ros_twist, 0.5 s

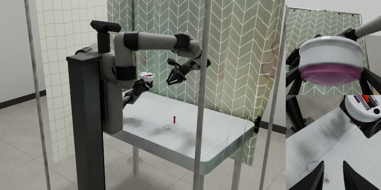R 364 -121 268, -45 59 -67, 68 72 17, 28. L 317 2 271, -4 -64 77, -100 8 1, 79. Camera -1063 -1126 824, 72 60 -34, 64 -77 0

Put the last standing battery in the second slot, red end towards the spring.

right_twist: {linear: {x: 0.030, y: -0.063, z: -0.129}, angular: {x: 0.15, y: 0.19, z: -0.41}}
right_gripper: {position: 0.029}
left_twist: {linear: {x: 0.000, y: 0.000, z: 0.000}, angular: {x: 0.00, y: 0.00, z: 0.00}}
left_gripper: {position: 0.067}
